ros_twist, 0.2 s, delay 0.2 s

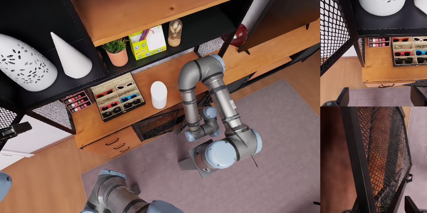R 337 -446 -535, 38 4 -92, -92 -11 -38, 63. L 377 352 129, 47 -4 -88, -3 -100 2, 87. Camera 53 -28 644, 35 -17 -92, -44 -90 0

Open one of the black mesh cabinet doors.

right_twist: {linear: {x: -0.027, y: -0.056, z: 0.001}, angular: {x: -0.01, y: 0.07, z: 0.09}}
right_gripper: {position: 0.063}
left_twist: {linear: {x: 0.000, y: 0.000, z: 0.000}, angular: {x: 0.00, y: 0.00, z: 0.00}}
left_gripper: {position: 0.087}
